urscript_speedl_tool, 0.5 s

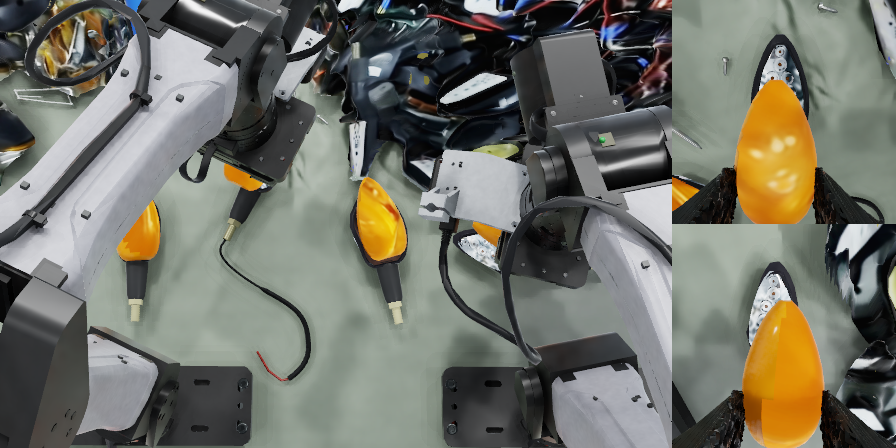R 159 789 153, 0 100 2, 24 -2 97, 40. L -81 794 228, 0 100 0, 90 0 -43, 40. Camera 882, -1 98 20, 100 1 0

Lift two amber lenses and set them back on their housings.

speedl(in_tool([0.003, -0.016, 0.052, 0.04, -0.03, -0.05]), a=5) # right
rq_move(161) # right
speedl(in_tool([-0.002, 0.000, 0.050, 0.00, -0.04, 0.00]), a=5) # left
rq_move(161) # left
